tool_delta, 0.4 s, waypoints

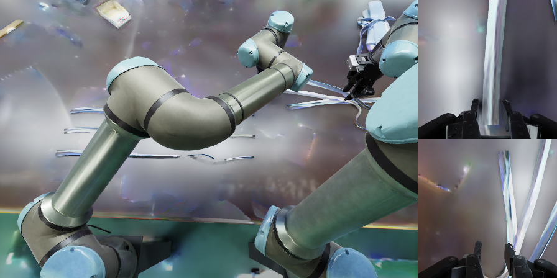R 511 636 477, 0 100 0, -2 0 100, 32. L 220 749 599, 0 100 0, -9 0 -100, 32. Camera 765, 0 91 42, 100 0 0

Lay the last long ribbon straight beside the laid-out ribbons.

R499500500500500500499 L501501501500500500468
